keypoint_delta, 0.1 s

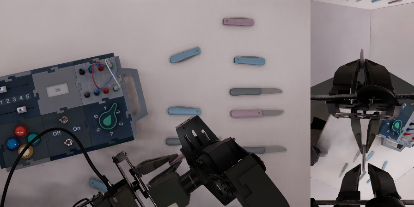R 144 605 -42, -5 100 5, -54 -7 84, 16. L 112 644 -60, 85 -2 53, -53 0 85, 8. Camera 844, 11 99 9, 99 -11 0

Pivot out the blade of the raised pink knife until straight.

R494505500506499494502500502 L498500500504503493496503507
